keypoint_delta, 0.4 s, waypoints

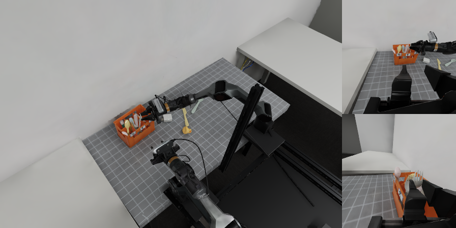R -155 1029 776, -92 9 -39, -39 -12 91, 24. L -59 959 552, -51 38 77, 84 0 55, 46. Camera 1197, 0 79 61, 100 0 0

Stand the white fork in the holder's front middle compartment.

R500502501504499490496496509 L500500500504500502496500498
